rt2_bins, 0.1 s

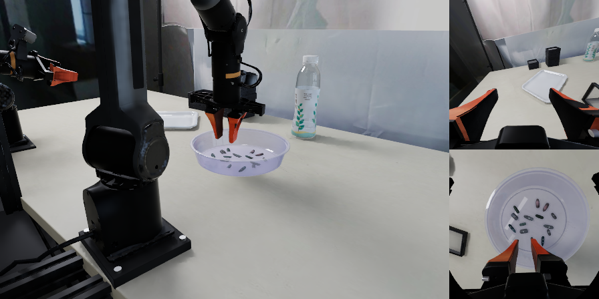R 300 -193 72, 10 11 -99, 29 -95 -7, 28. L 170 294 177, 98 3 -21, -1 -98 -17, 100. Camera -194 -637 289, 69 63 -36, 67 -74 0

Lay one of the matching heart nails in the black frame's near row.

0 137 123 129 127 131 105 183 128 128 128 128 128 128 0
